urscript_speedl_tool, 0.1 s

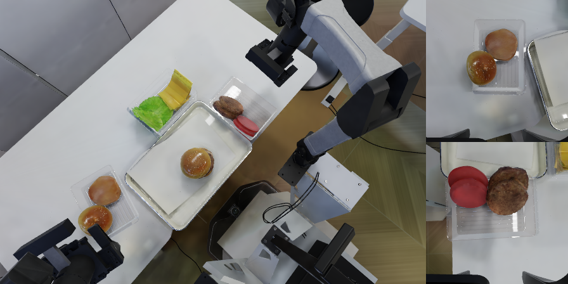R 168 630 370, -31 93 -22, -72 -7 69, 73. L -259 591 -136, -23 91 35, 84 1 54, 73. Camera 765, 0 97 23, 100 0 0

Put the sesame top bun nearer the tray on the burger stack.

speedl(in_tool([0.000, 0.000, 0.000, 0.00, 0.00, 0.00]), a=5) # right
rq_move(0) # right
speedl(in_tool([0.000, 0.000, 0.000, 0.00, 0.00, 0.00]), a=5) # left
rq_move(0) # left
